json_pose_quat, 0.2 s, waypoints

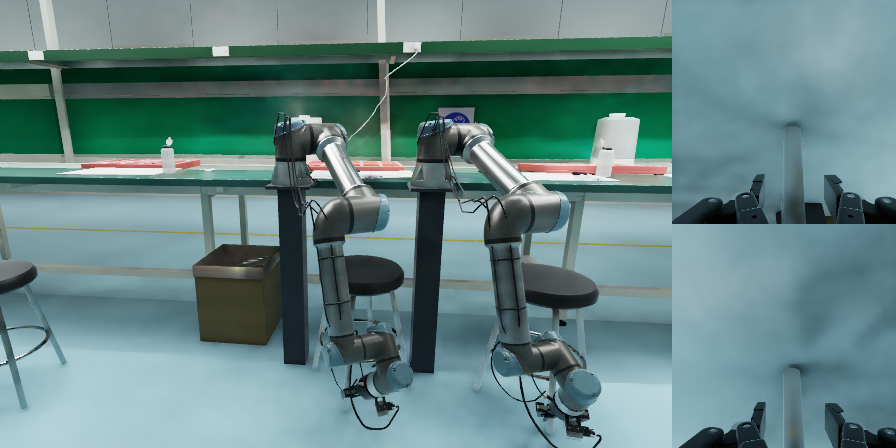R -351 -628 78, 59 -11 -80, 16 99 -2, 52. L -297 8 76, 57 49 -66, -56 82 14, 52. Camera -1438 -62 949, 97 10 -24, 11 -99 0
{"right": {"position": [-0.351, -0.628, 0.078], "rotation": [0.312, 0.074, 0.946, -0.036], "gripper": 0.052}, "left": {"position": [-0.297, 0.008, 0.076], "rotation": [0.371, -0.240, 0.879, 0.180], "gripper": 0.052}}

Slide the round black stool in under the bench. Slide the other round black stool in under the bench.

{"right": {"position": [-0.334, -0.631, 0.069], "rotation": [0.314, 0.075, 0.946, -0.036]}, "left": {"position": [-0.288, 0.016, 0.068], "rotation": [0.371, -0.241, 0.879, 0.180]}}
